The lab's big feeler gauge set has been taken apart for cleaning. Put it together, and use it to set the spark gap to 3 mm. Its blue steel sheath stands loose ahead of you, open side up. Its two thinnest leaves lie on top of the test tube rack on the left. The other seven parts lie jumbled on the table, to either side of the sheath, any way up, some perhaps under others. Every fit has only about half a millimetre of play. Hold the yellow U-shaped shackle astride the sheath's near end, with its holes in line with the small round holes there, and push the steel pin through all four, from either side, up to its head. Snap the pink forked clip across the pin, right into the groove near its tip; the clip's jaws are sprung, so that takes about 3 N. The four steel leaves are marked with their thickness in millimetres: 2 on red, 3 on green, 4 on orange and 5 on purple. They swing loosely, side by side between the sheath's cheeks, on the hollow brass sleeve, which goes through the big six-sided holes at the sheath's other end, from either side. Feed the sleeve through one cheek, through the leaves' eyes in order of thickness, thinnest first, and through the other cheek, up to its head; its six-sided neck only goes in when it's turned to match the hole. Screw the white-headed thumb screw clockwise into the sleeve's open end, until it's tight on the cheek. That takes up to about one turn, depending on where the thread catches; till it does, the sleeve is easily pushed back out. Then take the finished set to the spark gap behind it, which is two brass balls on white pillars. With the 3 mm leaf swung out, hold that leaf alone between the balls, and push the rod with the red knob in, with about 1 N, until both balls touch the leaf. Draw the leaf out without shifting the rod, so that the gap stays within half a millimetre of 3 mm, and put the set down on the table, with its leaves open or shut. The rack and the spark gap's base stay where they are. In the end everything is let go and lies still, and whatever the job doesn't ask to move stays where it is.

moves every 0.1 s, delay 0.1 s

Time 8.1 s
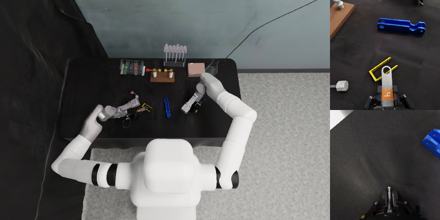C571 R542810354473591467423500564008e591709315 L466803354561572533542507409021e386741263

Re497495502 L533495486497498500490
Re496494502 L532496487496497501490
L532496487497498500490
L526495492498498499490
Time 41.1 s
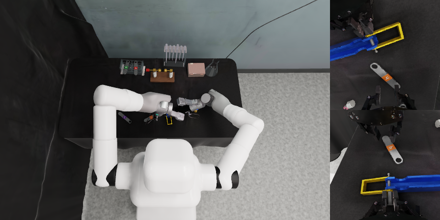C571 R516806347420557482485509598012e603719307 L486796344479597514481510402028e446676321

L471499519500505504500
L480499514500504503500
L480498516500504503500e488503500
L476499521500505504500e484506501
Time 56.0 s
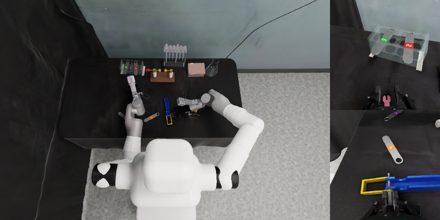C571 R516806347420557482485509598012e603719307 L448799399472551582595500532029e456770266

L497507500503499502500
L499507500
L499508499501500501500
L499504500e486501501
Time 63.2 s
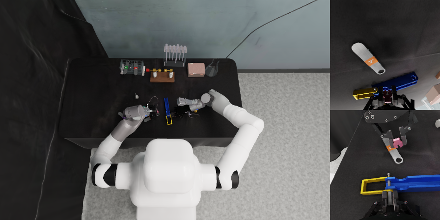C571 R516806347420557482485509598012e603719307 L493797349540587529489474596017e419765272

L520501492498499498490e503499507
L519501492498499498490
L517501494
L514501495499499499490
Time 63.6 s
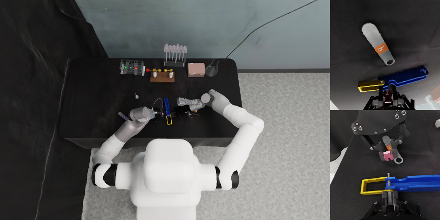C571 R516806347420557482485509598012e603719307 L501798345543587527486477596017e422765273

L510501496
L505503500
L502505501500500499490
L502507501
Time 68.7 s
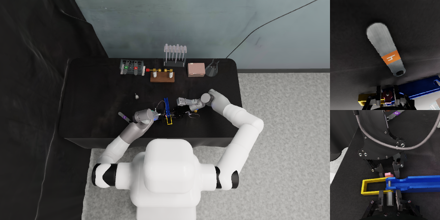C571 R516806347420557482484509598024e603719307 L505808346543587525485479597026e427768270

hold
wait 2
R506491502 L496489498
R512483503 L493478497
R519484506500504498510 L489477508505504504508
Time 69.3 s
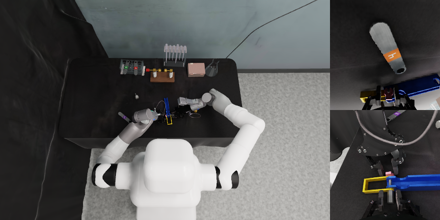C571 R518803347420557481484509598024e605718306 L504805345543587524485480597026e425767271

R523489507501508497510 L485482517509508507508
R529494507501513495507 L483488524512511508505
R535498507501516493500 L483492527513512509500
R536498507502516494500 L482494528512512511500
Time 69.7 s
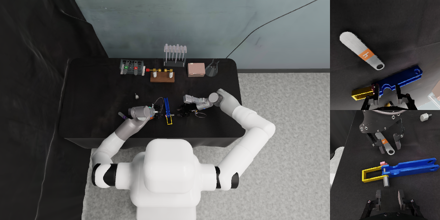C571 R528800350421561493499509600033e613712300 L498798352539587531500467594033e420763276

R536498506502516494500 L482493528512512511500
R536499506501517495500 L481493528512512511500
R536498506502517495500e521497468 L481494528511511512500e484483518
R536499507502518495500e519499467 L482494528511511512500e485481519
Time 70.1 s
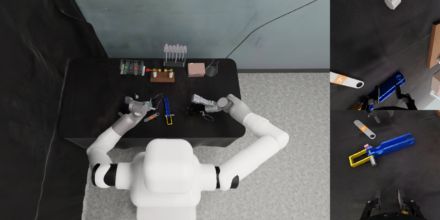C571 R545799354429569516526505596033e623708287 L490796364531586541524451584033e415758283

R535498507502518497500 L482493529511512513500
R527507504502513498500 L481493528511512513500
R520515502501509498500 L481492528511512513500
R509512499500505499500 L481494527510511513500
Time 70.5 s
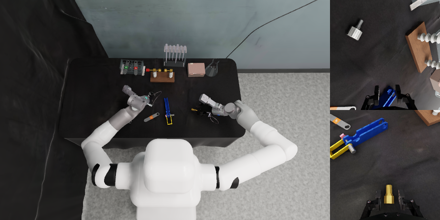C571 R556801356437571531545500589033e627708278 L483792376524583550548445569033e410751290

R504505499 L482494528509511513500
L482493528509511514500e492481515
L481492528509511515500e492480515
L481493528508511515500
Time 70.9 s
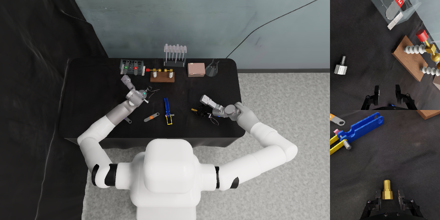C571 R557802356437571533546500589033e628708278 L477790386518581556566448554033e408746294

L482493528508510515500
L481493528508510515500
L482493527507510515500
L481493527507510516500
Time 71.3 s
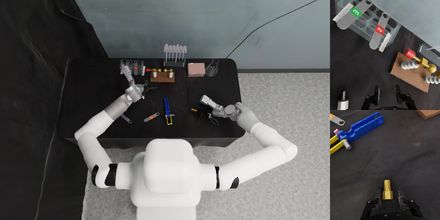C571 R557802356437571533547500589033e628708278 L469787397510576564583459537033e407740299

L482493527507510516500
L482494527507509516500
L483494526506509515500
L491497515503506509500
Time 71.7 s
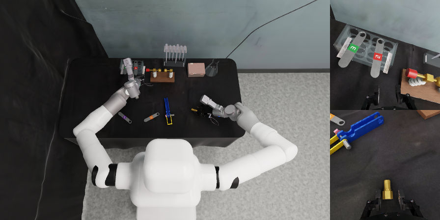C571 R557802356437571533547501588033e628708278 L461784410502570571596478518033e407735303

L492497513502504508500
L492497514503505510500
L492496515503505509500
L494498511502504507500
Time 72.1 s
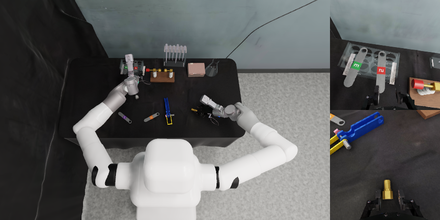C571 R557802356437571533547501588033e628708278 L458783415499567574599488513033e408732305

L495502508501502506500
L497505505501502504500
L499506504501502503500
L497506504501502503500
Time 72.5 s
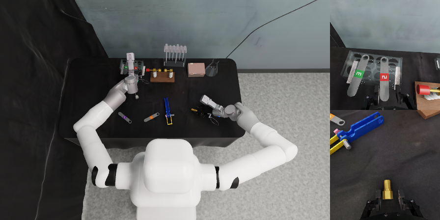C571 R557802356437571533547501588033e628708278 L456783418496565576599495509033e409731306

L498506505501502503500
L498506505501501503500
L500504503
hold
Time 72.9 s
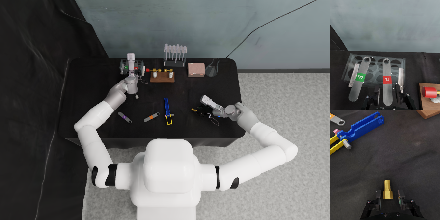C571 R557802356437571533547501588033e628708278 L455785420495564577600499507033e409731307

hold
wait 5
R499506499 L500505500500501501500
R499510499500499500500 L500509500
R499511498 L499511499
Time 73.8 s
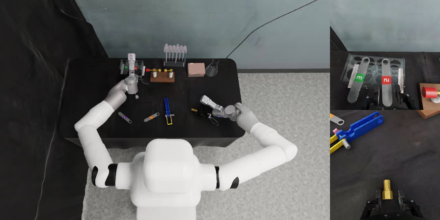C571 R557804356437571533547500588033e628709278 L455786420495564577600500506033e410731307

R499507498 L500509498
R499507498 L500508498
R499507500 L500508499
R499508500 L500509499
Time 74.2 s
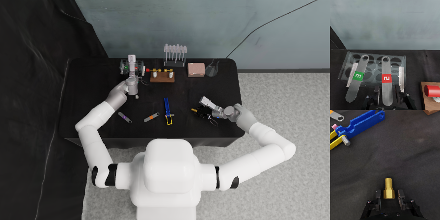C571 R557807355437571532546501589033e627710279 L455789420495564577600500506033e410732307

R499506500 L500507499
R500504500 L500505499
R500503500 L500503500
R499502500500499500467 L500503499499500500467
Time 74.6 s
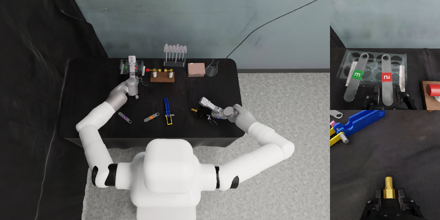C571 R557809355437571532546501589033e626710280 L455791420495564577600500506033e411733307

R499501500500499500467 L500502499499500500467
R499500500500499500479 L500501499499500500479
R499500499500499500480 L500501499500500500479
R499500499500499500480 L500501499500500500479
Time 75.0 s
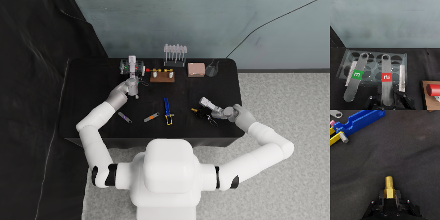C571 R557809356437571532546501589021e626711280 L455791420495564577600500506021e411733307

R499500500500499500480
hold
hold
hold
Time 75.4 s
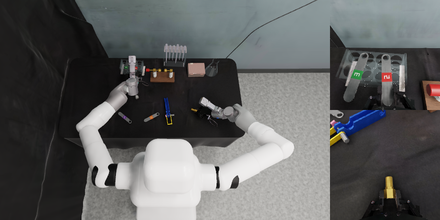C571 R557809355437571532545501589021e626710281 L455791420495564577600500506021e411733307

hold
R497489502500499499490 L501489498499500498490
R494477504500497499490 L503476497499499497490
R481479512500492500490 L507472494500497493490
R473491519501487500490 L513476489501496488490
R474497518501488499490 L511485489500496489490
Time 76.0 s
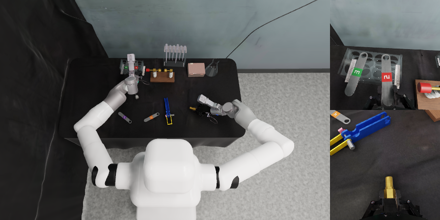C571 R551804358434572523534501594021e623710285 L458784416500566575599490510021e408732306

R475498518501489499490 L511488488499496489490
R471498520500487500490 L513487487499495487490
R471498519501487500490 L511488488500495489490
R472499519501487500490 L511490488499495489490
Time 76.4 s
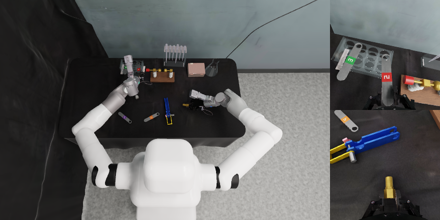C571 R541803364432572513519501598021e615711297 L463780411505568573596476516021e406733303

R470500519500486501490 L513491486498495488490
R471499519501488501490e466515525 L512491488499495489490
R471500519501488501490e463517523 L512493488498495489490
R470500519500487502490 L513494486497495487490
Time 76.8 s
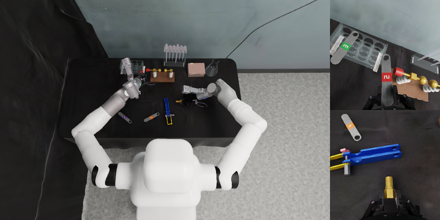C571 R529803372430572497497501600021e600717309 L469778404512569571588460524021e405736300

R471500518500489502490 L511494488498495489490
R477507512501494502490 L512496486498494488490e501512491
R481514506501497501490 L517496482496493484490
R489510501 L520498478495493483490
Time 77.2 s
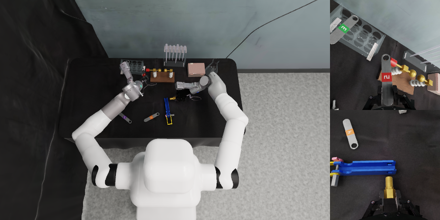C571 R520806377430571490485500599021e586722315 L474777397519570569576445534021e404740297

R495502501 L519497479495493484490
R500499502 L519497479494493484490
R499499501 L519497480494492483490
R498498500 L520498480494492483490
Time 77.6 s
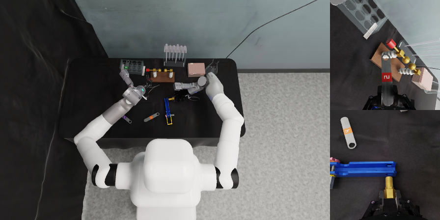C571 R519807377430571489485500599021e583724316 L481776389528571565560434546021e405744293

R498498501 L520499479493493484490
L520498479493493484490
L519498480493492485490
L519500479492492485490
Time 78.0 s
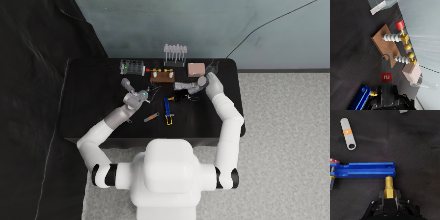C571 R519807377430570489485500599021e583724316 L490776379538570561535429560021e408751287

L520500479492493484490e516522482
L519501480492493485490e520525479
L519502479490492485490
L519502479490492485490
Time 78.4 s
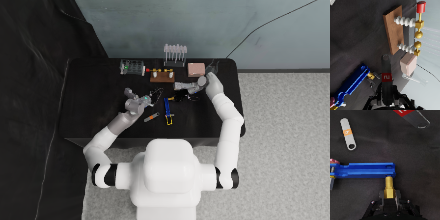C571 R519807377430570489485500599021e583724316 L498777370547569556513432572021e414759281

L518502480490493485490
L511502488494496491490e521516482
Re497496502 L509502491495496493490e523516482
Re497495502 L511502489494495491490
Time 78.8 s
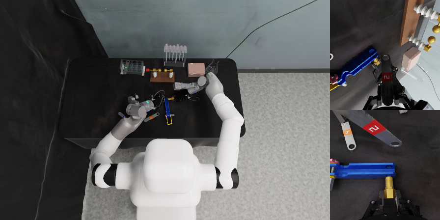C571 R518807377429569489485500599021e582724316 L503778364553567552498440580021e420764274

R502502500 L510502489494496492490
R501500500 L507501492496497494490
L504503497498498497490e516508487
L502506499e516508488
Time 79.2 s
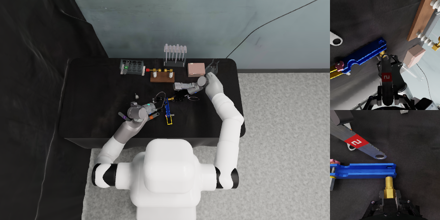C571 R519807377430570489485500599021e582723316 L506780360556566550491445583021e425767269

L502506499499498498490
L500507500
L500507500499499499490
L500506500
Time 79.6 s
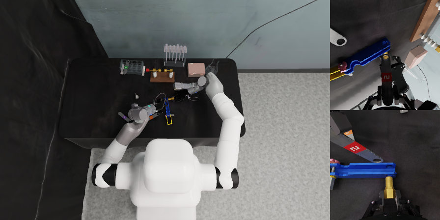C571 R519807377430570489485500599021e582723316 L507783359557566549489447584021e428769266

L499503501e508503494
L499500502e508503495
hold
L499500502
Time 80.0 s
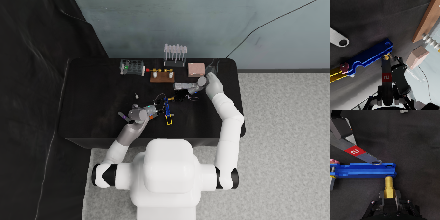C571 R519807377430570489485500599021e582723316 L507783359557566549489447584021e430770264

L499500502
L499500502
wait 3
R499500501
hold
R498501500
R497501499
R498501500
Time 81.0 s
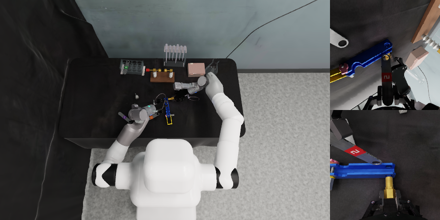C571 R518807377430570489485500599021e582723316 L507783359557566549488447584021e430770264

hold
hold
hold
hold
